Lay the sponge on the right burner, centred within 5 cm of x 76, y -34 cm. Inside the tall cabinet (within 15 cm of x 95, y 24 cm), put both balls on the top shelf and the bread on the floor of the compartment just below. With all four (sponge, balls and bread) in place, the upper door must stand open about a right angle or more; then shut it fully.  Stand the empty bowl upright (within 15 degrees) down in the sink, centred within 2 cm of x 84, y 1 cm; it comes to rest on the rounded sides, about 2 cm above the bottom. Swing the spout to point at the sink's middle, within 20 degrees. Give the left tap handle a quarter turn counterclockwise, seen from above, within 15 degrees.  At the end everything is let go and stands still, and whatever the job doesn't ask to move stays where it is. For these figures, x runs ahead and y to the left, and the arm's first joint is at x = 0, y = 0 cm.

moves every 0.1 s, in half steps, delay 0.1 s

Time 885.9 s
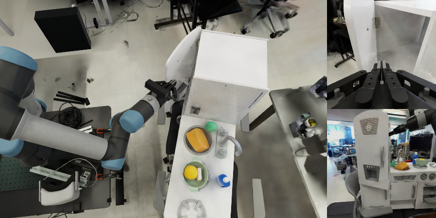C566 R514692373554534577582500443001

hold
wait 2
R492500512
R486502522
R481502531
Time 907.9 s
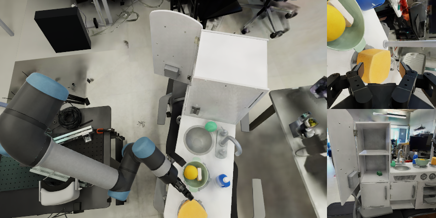C566 R528726263559564451538424447066

R510470532513502500500
R505480515
R504486508
R503488503
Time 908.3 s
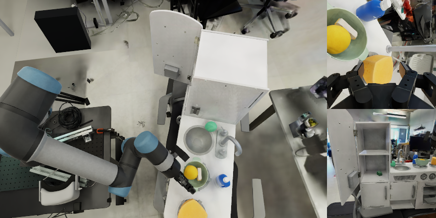C566 R529724267558567454538427443066

R502490501
R502492501
R500496500
hold
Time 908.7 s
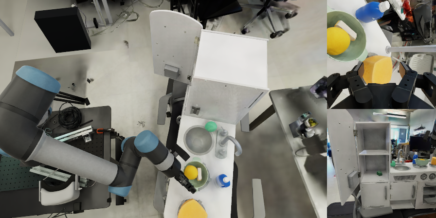C566 R530722267559567454538427443066

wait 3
R521516534510494501500
R560542612540484502500
R591562693567478505500
R594568717577476508500
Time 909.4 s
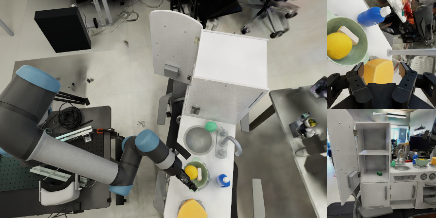C566 R534724274561570462540432438066

R572554677562482508500
R544538621542488507500
R521524568525494505500
R510518535513498503500
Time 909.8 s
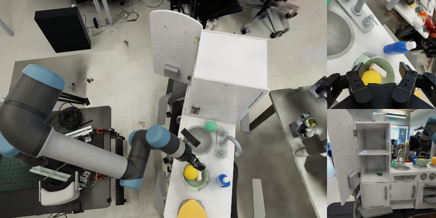C566 R542729294561577483546448428066

R504514517506500502500
R502512507
R500510503
R500508500
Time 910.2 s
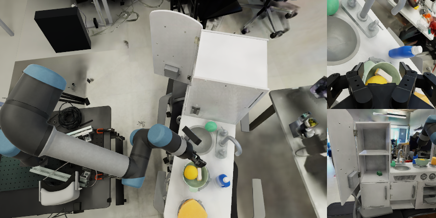C566 R543730297560579487547452426066

R500504497
hold
hold
hold
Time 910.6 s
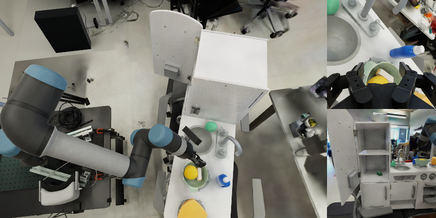C566 R543731297560579487547452426066

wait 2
R511506518507496501500
R541530566523490504500
R574560632546484510500
R601586699567478517500
R587574676559480516500
R584580703567480520500
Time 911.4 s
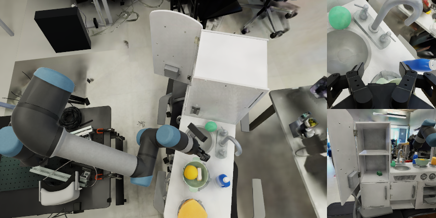C566 R552738313557582506554469422066

R570572701567480523500
R554562677558484521500
R535544632543488518500
R520528585527492512500
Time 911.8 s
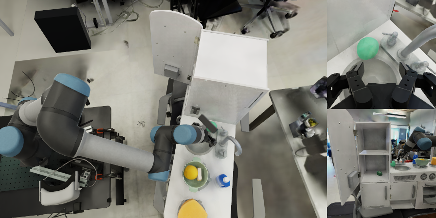C566 R560746334549582531561493421066

R509516547515496507500
R503508524507498504500
R501504514
R501502508
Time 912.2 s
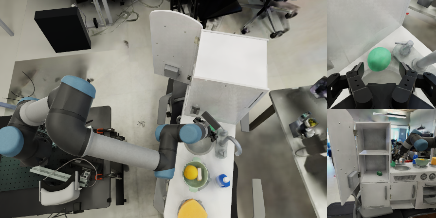C566 R561748339546581537563500422066

R500502506
hold
hold
hold
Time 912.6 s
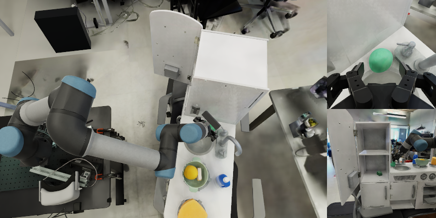C566 R561748340545581537563500422066

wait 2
R503510503500500500506
R509518508500500500506
R515528513500500500506
R514524512500500500506
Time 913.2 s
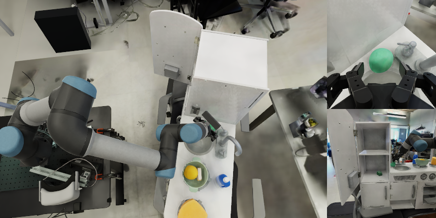C566 R562749341545581537563501422071

R515528513
R517530514
R520534517
R517528514
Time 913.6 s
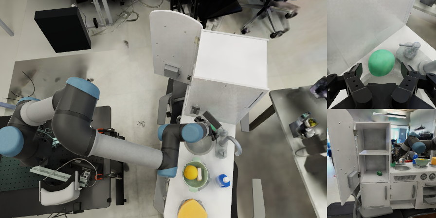C566 R563752342545581537563501422072

R518528513
R517528511
R515524510
R515522510
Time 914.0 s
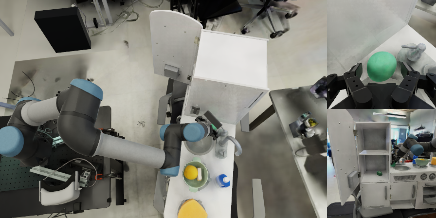C566 R565756344545581537563501422072

R510514506
R506508505
R502502501
R498496499
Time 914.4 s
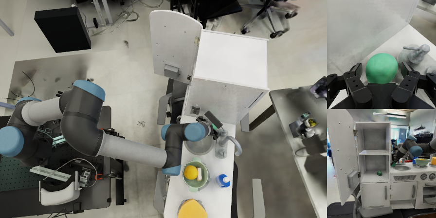C566 R567758345545581537563501422072

R498496499498500499460
R498496499498500499460
R500496497498500499460
R500494497
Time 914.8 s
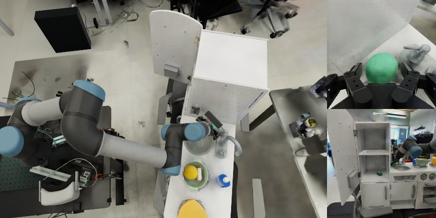C566 R567758345545581537563501422057

R498494499500500500460
R498494499500500500460
R498494499500500500460
R500496500500500500460
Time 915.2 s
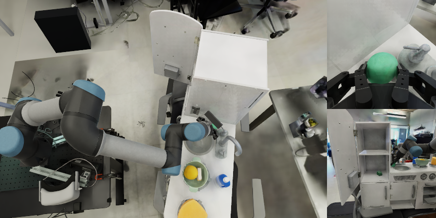C566 R567758345545581537563500422046

hold
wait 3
R489472491
R479446482
R450418478501506493490
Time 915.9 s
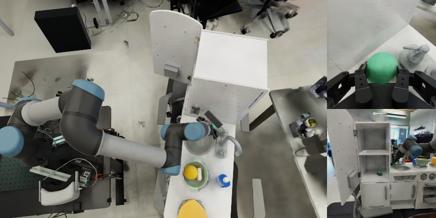C566 R566756345545581537563500422046

R424398475500512487490
R398392481501520477490
R378390489501528472490
R365392501503532466490
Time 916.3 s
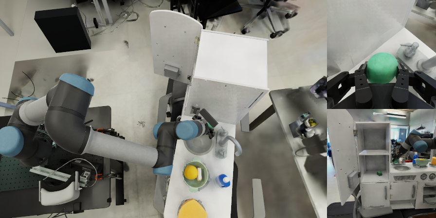C566 R557744342552578534559497419046

R360392510503536463490
R362390527502540460490
R363390538502542460490
R371388556502542457490
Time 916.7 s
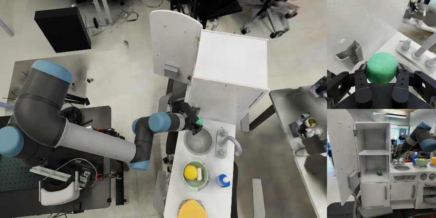C566 R543733343566570527546490412046

R379386568502544457490
R393384585502544457490
R406384598504544459490
R423386613502542460490
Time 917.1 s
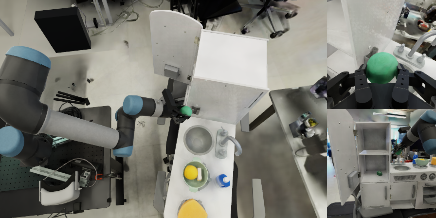C566 R528719351581557514527484405046

R436388624504542461490
R453396626503538466490
R465402625503534469490
R478426594502524476490
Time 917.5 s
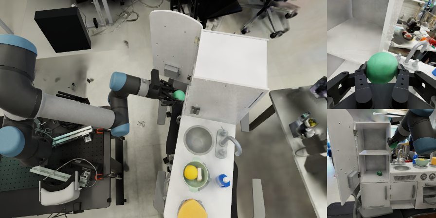C566 R520704366591542497506481402045

R487452565503516484490
R493476539502510491490
R499492520501504496490
R501500511
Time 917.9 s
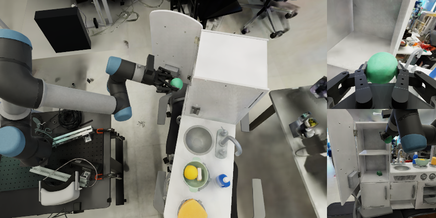C566 R518698374593536491498482402045

R502504507
R502504504
R502504501
hold
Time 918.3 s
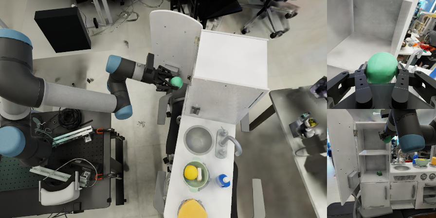C566 R518698375593536491498482402045

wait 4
R509502502
R536506513503500500490
R578512529506498500490
R622522548511496499490
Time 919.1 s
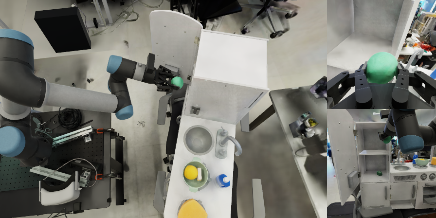C566 R520698375593536492498482402045

R661532566514494499490
R691546578517492499490
R704556584520490498490
R704566584520490498490
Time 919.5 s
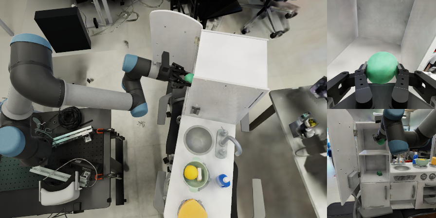C566 R537702383593536496500488401045

R689570580520490498490
R666570570518490497490
R637564559515492497490
R598552542511494499490
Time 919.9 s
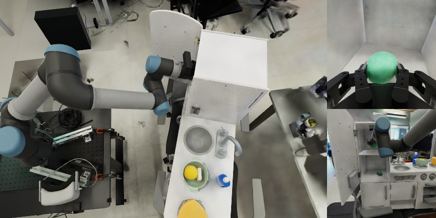C566 R563710393594534504505497400045

R563536528507496501490
R537522515
R518514507
R509508502
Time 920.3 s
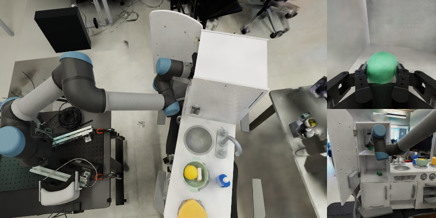C566 R570714396594534506507500400045

R504506501
R503504500
hold
hold
